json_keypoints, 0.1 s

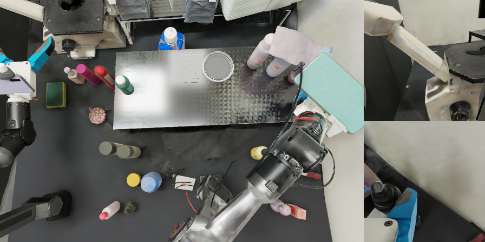R 242 -568 247, 42 -59 -69, -82 -58 -1, 44. L 538 275 207, 100 2 -1, 1 -99 -13, 157. Camera 120 -193 855, 15 0 -99, -10 -100 -1
{"right": {"points": [191.6, -497.5, 330.2, 267.9, -549.4, 247.1, 215.7, -586.3, 246.7]}, "left": {"points": [418.0, 273.0, 208.3, 539.3, 187.2, 195.8, 536.8, 362.4, 218.4]}}

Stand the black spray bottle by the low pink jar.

{"right": {"points": [140.3, -503.2, 328.0, 203.8, -570.9, 247.4, 156.5, -594.9, 247.7]}, "left": {"points": [418.0, 273.0, 208.4, 539.3, 187.2, 196.0, 536.8, 362.4, 218.6]}}
